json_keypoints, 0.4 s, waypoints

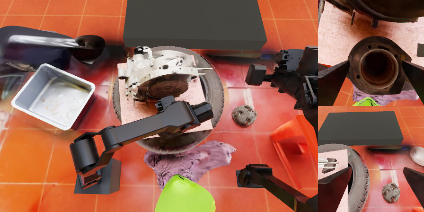R 347 -313 492, 76 0 -65, -2 -100 -2, 86. L 215 11 332, 36 14 -92, 34 -94 -1, 86. Camera 4 46 1007, 36 0 -93, 2 -100 1
{"right": {"points": [255.2, -313.6, 570.0, 347.7, -260.5, 493.7, 345.7, -366.3, 491.1]}, "left": {"points": [171.2, -6.2, 442.4, 232.7, -39.2, 331.3, 196.5, 60.4, 332.2]}}

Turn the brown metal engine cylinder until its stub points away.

{"right": {"points": [255.2, -313.7, 570.0, 347.6, -260.4, 493.7, 345.8, -366.4, 491.1]}, "left": {"points": [166.9, 22.7, 440.8, 197.0, -39.2, 329.2, 227.7, 61.9, 331.4]}}
